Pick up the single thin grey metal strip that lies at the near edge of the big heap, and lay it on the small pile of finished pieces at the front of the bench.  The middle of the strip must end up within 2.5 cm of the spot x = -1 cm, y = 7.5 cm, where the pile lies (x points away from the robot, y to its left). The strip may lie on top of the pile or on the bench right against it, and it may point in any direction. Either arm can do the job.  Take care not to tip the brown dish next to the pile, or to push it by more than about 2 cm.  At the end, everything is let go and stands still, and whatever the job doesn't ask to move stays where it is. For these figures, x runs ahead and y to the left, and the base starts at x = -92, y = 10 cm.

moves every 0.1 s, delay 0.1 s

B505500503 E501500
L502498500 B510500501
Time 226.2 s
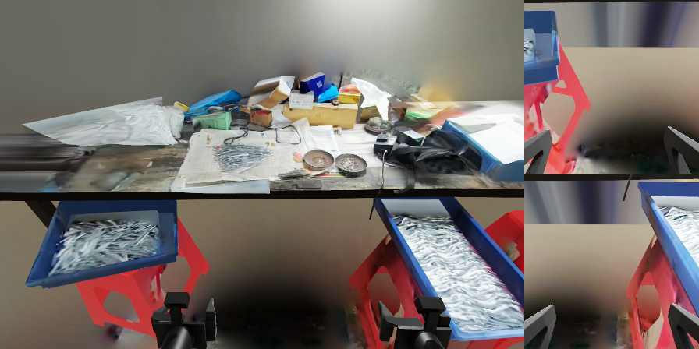C539 R576658322502537593600500498089e565645163 L452659325501539592600500499089e457646166 E500540

L502498500 B515500500
B518500500
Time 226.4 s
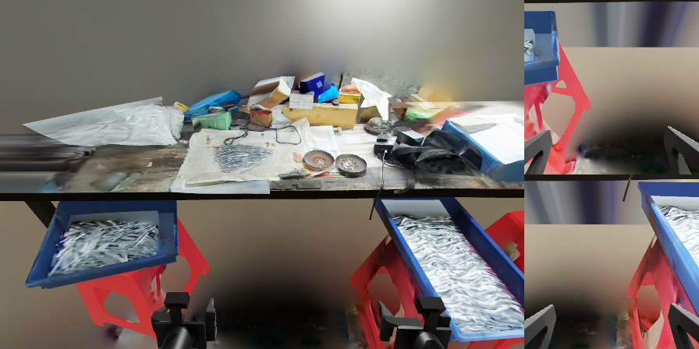C539 R576658322502537593600500498089e565645164 L452659325501539592600500499089e457646167 E500540

B519500500
B519500500
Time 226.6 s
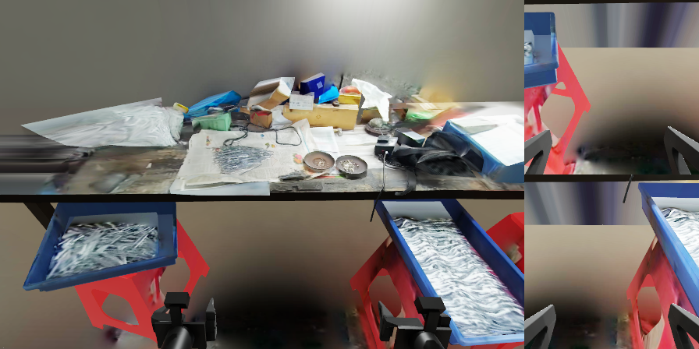C539 R583654319503537593600500497089e571641161 L460655323501539592600500498089e463642164 E500540

B520500500
B520500500
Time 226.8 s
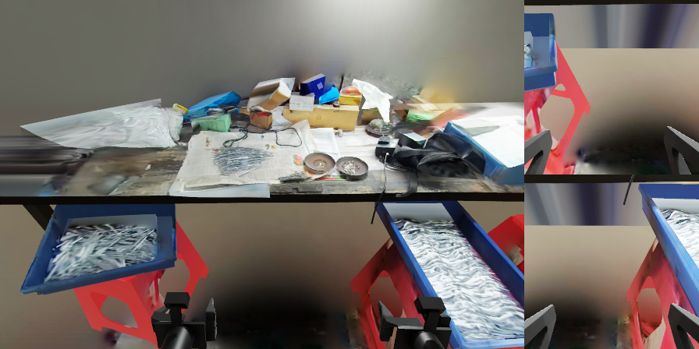C539 R576658322503537593600500497089e564645163 L453659326502539592600500498089e456645167 E500540

B520500500
B520500500
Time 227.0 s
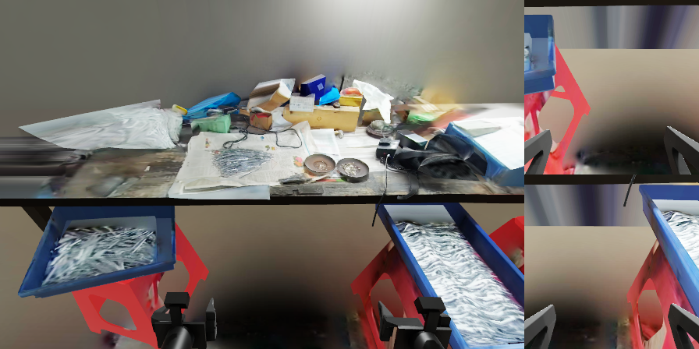C539 R578660322502537593600500498089e567647164 L454661325500539592600500500089e459647167 E500540

B520500500
B520500500
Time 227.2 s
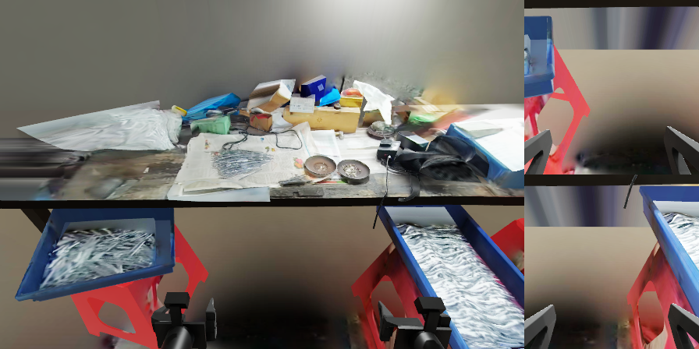C540 R579660321502537593600500498089e568647162 L455661324501539592600500499089e460648165 E500540

B519500500
B519500500
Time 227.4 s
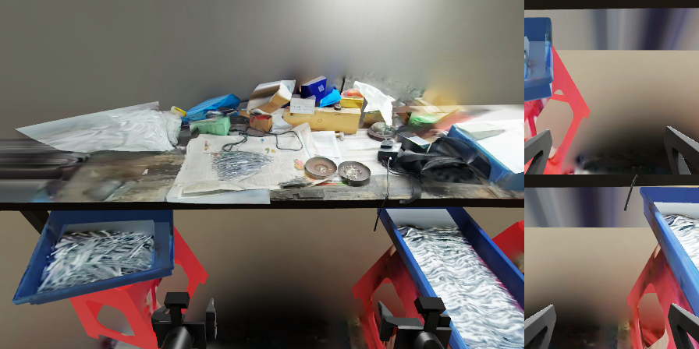C540 R575660317503537593600500497089e564647158 L452662320501539592600500499089e456648162 E500540

B519500500
B520500500
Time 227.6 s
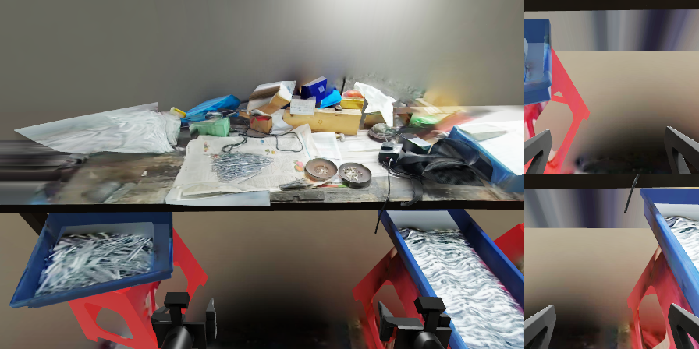C539 R580658322503537593600500497089e568645163 L456659326501539592600500499089e460645167 E500540

B520500500
B520500500
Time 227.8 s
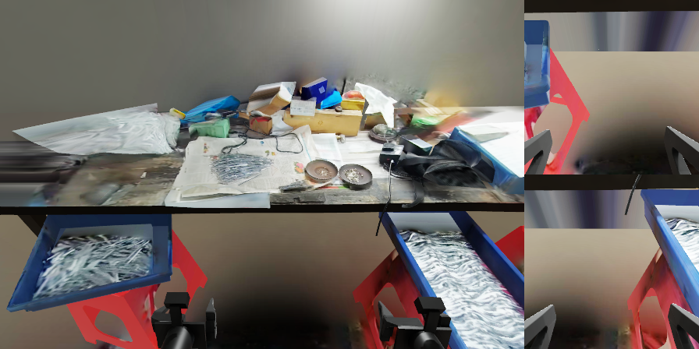C539 R580658322503537593600500497089e568645163 L456659326501539592600500499089e460645167 E500540

B520500500
B520500500
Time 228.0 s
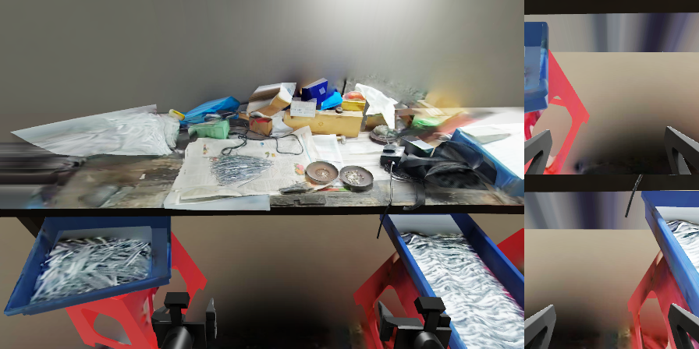C539 R579659322503537593600500497089e567646164 L456660326501539592600500499089e459647167 E500540

B520500500
B520500500
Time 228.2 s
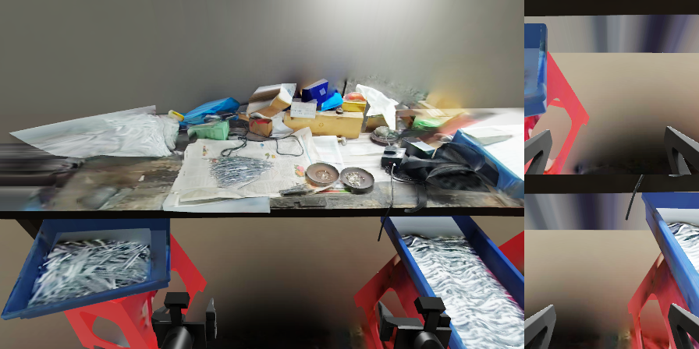C539 R579659322503537593600500497089e567646164 L456660326501539592600500499089e459647167 E500540

B519500500
B519500500
